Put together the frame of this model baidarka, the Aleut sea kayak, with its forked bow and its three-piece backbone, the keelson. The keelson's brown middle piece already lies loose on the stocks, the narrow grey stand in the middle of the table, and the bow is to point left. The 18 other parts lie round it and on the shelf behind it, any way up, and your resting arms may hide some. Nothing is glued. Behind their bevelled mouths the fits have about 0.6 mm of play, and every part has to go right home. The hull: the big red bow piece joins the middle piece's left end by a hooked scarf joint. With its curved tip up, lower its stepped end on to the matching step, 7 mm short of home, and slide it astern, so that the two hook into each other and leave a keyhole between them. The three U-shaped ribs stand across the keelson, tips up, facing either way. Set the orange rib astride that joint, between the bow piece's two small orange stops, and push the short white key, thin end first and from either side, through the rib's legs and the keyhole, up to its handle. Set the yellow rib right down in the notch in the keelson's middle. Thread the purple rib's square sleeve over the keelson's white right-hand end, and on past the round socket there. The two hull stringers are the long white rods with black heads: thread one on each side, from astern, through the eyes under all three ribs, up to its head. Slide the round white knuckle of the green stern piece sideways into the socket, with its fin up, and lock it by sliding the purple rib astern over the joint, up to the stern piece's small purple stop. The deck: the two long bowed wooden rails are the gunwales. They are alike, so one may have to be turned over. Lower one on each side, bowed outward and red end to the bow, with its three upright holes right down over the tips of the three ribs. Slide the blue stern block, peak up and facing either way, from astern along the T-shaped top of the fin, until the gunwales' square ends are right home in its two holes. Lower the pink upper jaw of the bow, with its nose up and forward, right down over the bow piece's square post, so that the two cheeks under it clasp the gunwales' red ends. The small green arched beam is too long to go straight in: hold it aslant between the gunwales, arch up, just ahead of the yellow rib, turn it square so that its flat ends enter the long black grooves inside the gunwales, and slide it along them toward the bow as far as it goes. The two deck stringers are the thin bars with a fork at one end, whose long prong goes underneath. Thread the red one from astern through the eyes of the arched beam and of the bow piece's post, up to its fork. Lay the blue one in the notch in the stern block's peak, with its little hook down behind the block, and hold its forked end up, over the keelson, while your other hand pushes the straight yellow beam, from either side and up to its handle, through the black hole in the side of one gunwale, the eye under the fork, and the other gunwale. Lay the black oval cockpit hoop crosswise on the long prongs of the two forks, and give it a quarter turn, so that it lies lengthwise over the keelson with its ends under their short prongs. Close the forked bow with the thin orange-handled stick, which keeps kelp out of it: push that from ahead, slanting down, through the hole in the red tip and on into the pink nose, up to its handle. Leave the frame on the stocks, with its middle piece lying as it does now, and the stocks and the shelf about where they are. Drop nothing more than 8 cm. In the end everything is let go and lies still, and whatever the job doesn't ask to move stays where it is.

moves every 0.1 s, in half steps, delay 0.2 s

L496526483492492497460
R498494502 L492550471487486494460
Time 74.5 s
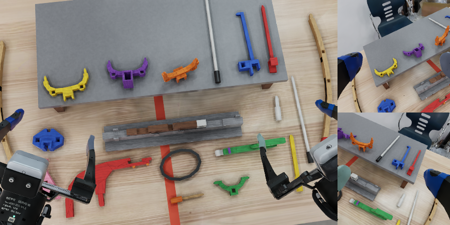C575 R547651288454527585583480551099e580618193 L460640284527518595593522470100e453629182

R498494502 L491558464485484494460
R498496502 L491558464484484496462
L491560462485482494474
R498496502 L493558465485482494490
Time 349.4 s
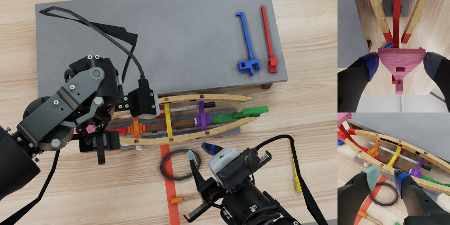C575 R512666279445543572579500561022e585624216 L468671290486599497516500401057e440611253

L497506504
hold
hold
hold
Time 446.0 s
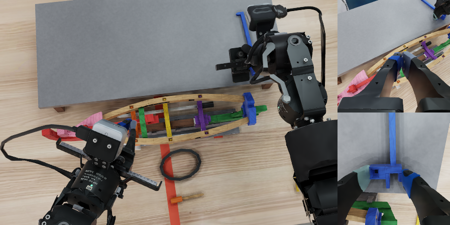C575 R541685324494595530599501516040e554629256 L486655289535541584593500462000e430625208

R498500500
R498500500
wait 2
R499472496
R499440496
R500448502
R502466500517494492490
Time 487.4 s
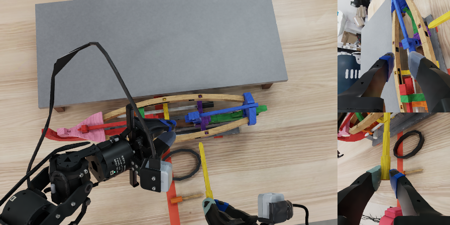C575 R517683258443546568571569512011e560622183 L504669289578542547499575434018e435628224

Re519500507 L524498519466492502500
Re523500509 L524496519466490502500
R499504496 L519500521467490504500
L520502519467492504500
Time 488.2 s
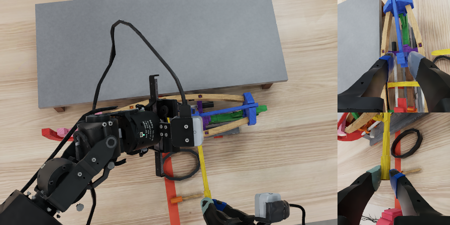C575 R517685258444546568571569512011e562623185 L513670294571563530508536407018e445631235

Re517500508 L520504519467490504500
L516506518469492504500e524472551
L508506513479496505500
L503510510489498505500
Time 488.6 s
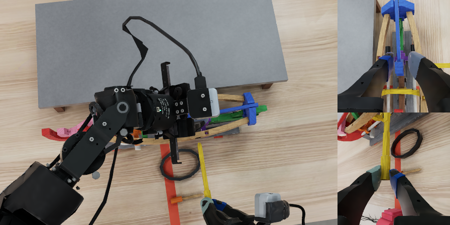C575 R517685258444546568571569512011e564623186 L518671296569570518512512402018e451629243

L505512507494498503500
L505512505494498503500e503480523
L509510505494498501500e501476524
L503512510496498503500
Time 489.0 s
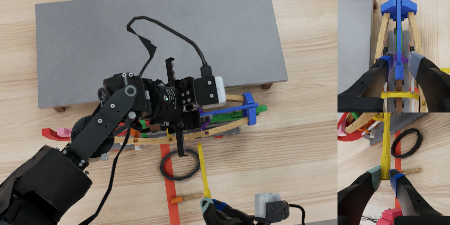C575 R517685258444546568571569511011e564623186 L520673297567573512514504401018e454626248

L501510508
L501502504
L499500504
L497498504
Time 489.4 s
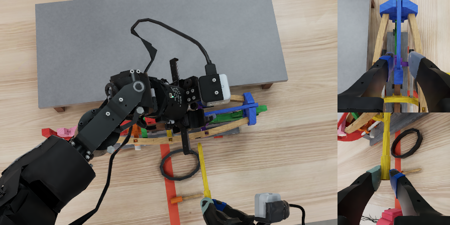C575 R517685258444546568571569511012e564623186 L521675298567574510515500401018e455624251

L497498504
L497498504
hold
hold
hold
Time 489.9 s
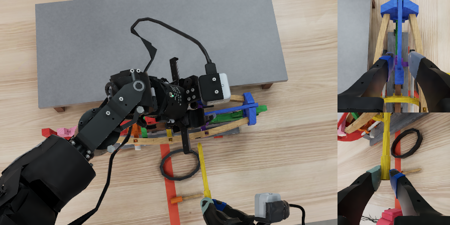C575 R517685258444546569571569511012e564623186 L521675298566574511515501401018e456624251

R501500506 L508512501
R501502510 L514520502
R501502510 L514524500
R499504504 L508518499498500500500
L506516499
L506516499
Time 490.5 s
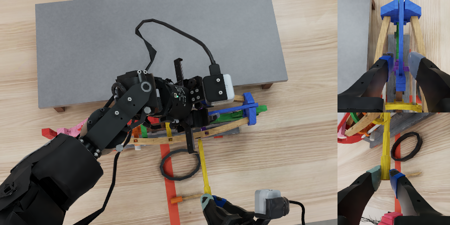C575 R517684259444546569571570512012e564624187 L523677299567574511515501401018e458624252

L508516497
L506516499
L508516499
L506512497
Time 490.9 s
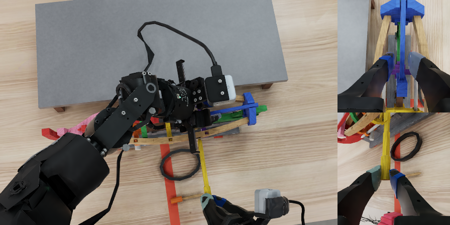C575 R517685259444546569571570512012e564624187 L524680300567574511515501401018e461624253

L503506496498500502482
L500502498498500502482
L503500496500500500493
L500500498500500500495
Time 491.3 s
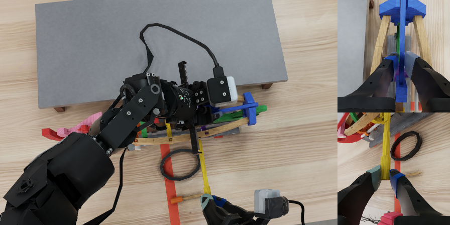C575 R517685259444546569571570512012e564624187 L525682300567574510516500401006e462624253

L500500498500500500495
L500502500500500500495
hold
hold
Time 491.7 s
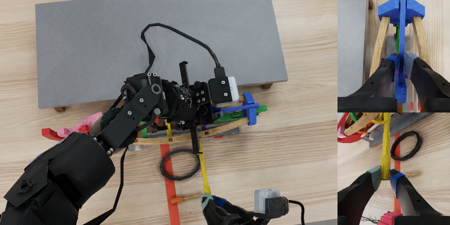C575 R517685259444546569571570512012e564624187 L525681299567574510515500401005e463624253

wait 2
L498494500498500512495
L496488499495500522495
L496486501496500528495
L497484504498500528495
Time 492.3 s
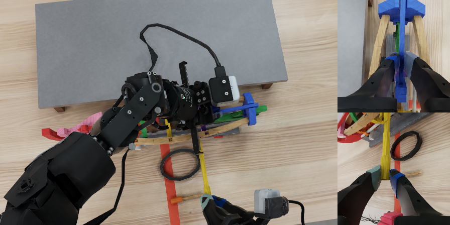C575 R517685259444546569571570512012e564624187 L525681299563577509516499401005e463624253

L499490504500500518495
L499494504501500506495
hold
hold
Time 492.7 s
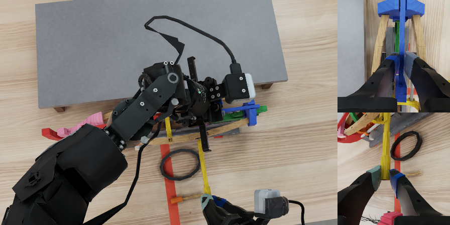C575 R517685259444546569571570512012e564624187 L525679299551586507515499401005e465622255

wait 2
R499500506502498500490
R497502510
R496502514
R496500514
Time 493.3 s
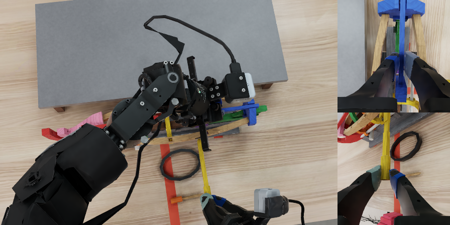C575 R517685260444546569571569512012e564624188 L525679299551586508515500401005e465622255

R498500514
R498500514
R498500514
R498500512
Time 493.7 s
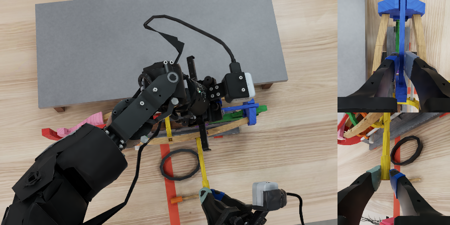C575 R516685262443545568571569513012e564626189 L525679299551586508516500401005e465622255

R498500512
R498500514
R498500512
R498500514
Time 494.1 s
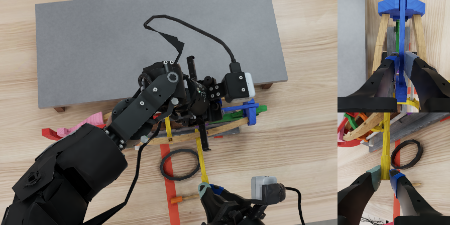C575 R516685265443545568571569513012e563627191 L525679299551586508516500401005e465622255

R498500514
R498500514
R499500506
Re507500505
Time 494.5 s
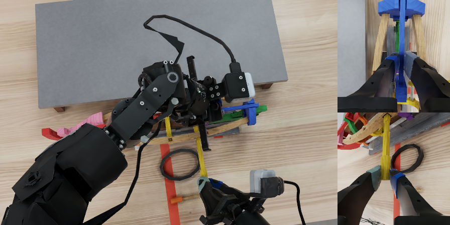C575 R515685267443545568571569513012e563628192 L525679299551586508516500401005e465622255

Re510500503
hold
hold
hold
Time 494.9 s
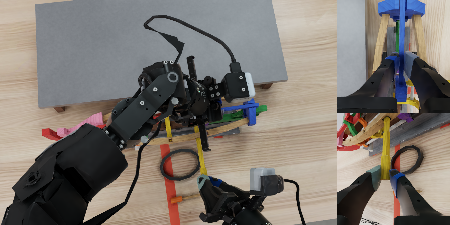C575 R515685268443546568571570513012e564628193 L525679299551586508516500401005e465622255

R499500504502502498490
R497500508
R498500512
R498500516
R498500516
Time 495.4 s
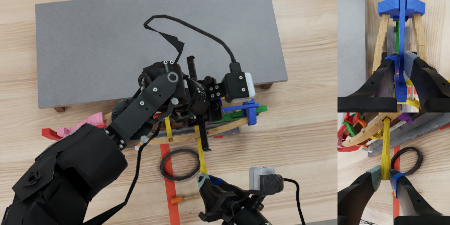C575 R515685269444545569571569513012e564629193 L525679299551586508516500401005e465622255

R498498512
R498498514
R498498516
R496498518
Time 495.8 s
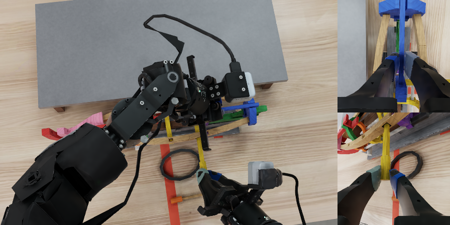C575 R515685271444546569572568513012e563630195 L525679299551586508516500401005e465622255

R496498512
R496498512
R496498514
R496498518
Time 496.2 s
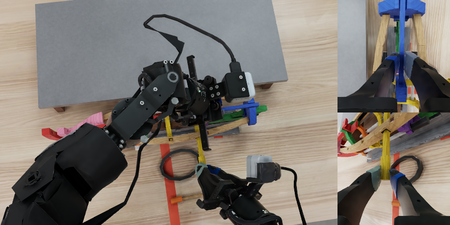C575 R515685273444546569572568513012e563631196 L525679299551586508516500401005e465622255

R500500500
R500500500
hold
hold
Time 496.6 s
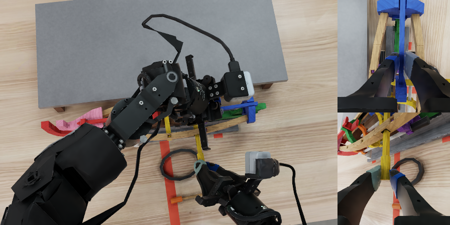C575 R514685275443546569571569513012e563632197 L524679300551586508516500401005e465622255

hold
R499498496 L502502500500502502495
R497496492500502502490 L499502504500504502495
R499496494
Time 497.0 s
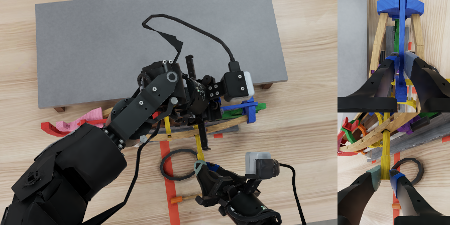C575 R514685275443546569571569513012e563631197 L524679300551586508516500401005e465622255

L497500504
hold
L499500504
L499500504
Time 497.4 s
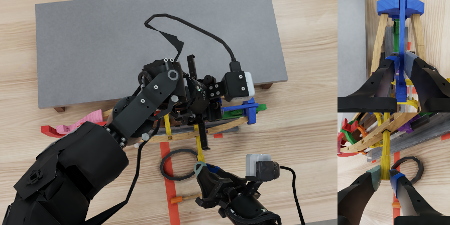C575 R514686274444546569571569512012e562631197 L524679300551586507514499401005e466621256

hold
hold
hold
hold
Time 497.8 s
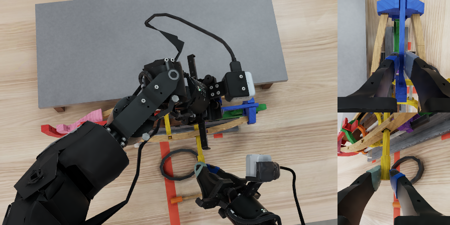C575 R514685274444546569571569512012e562631196 L524679300551586507514499401005e466621256

R502498502 L500498502
R501496504498498498490 L499498504
R501498504 L499498504
hold
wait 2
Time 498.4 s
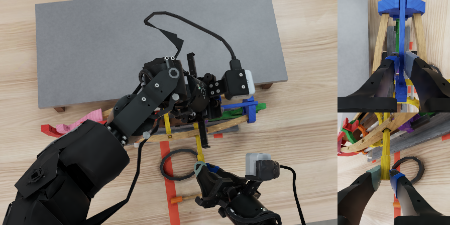C575 R514685274444546569572569512012e563631196 L524679300550586507515500401005e467621256

R501500504
R501500506498498500490
R500500512
R500500514
R500500516
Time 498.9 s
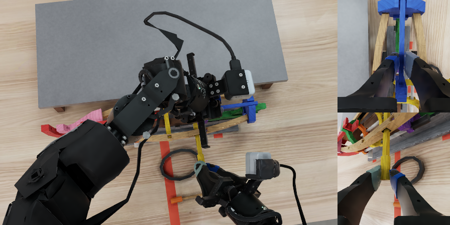C575 R514685274443547568571569512012e563631197 L524679300550586507514500401005e467621256

R500500500
R500500500
hold
hold
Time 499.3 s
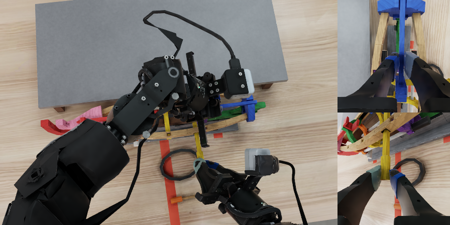C575 R514685275443547567571569512012e563632198 L524679301550587508515500401005e467621256

hold
R502496502494502499490 L500498500492500499495
R500490502490504499490 L500498500486502498495
R500492500492504499490 L502498502490502499495
R502496502 L499498504
